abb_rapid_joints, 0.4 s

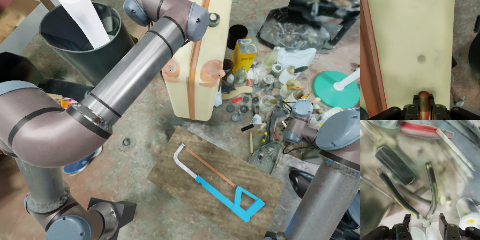R joints 76 -27 97 -174 -112 42, 660 -529 93, 14 -42 -89, 86 51 -11, 44. L joints 63 -51 50 -107 -82 -21, 822 175 597, 34 -2 -94, 7 100 0, 15. Camera 228 31 1129, 31 13 -94, 17 -98 -8
T_ROB_R: MoveAbsJ [76.3,-27.2,97.0,-174.4,-111.7,42.0], vmax, fine, tool0;
T_ROB_R: g_MoveTo 44.2;
T_ROB_L: MoveAbsJ [63.4,-51.3,50.5,-107.1,-82.4,-20.9], vmax, fine, tool0;
T_ROB_L: g_MoveTo 15.1;

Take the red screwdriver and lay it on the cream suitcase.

T_ROB_R: MoveAbsJ [76.4,-25.7,95.8,-174.1,-111.5,42.6], vmax, fine, tool0;
T_ROB_R: g_MoveTo 43.8;
T_ROB_L: g_MoveTo 50.1;
